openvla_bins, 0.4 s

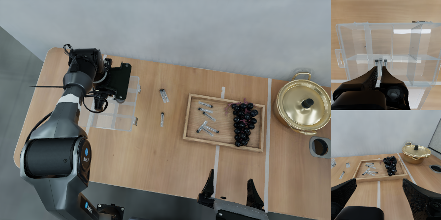R 174 183 591, 20 -76 62, 97 24 -2, 99. L -185 -59 747, 1 26 96, -12 96 -26, 12. Camera 750, 0 -27 -96

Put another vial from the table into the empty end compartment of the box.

128 128 128 128 128 128 255 146 136 124 129 117 81 67
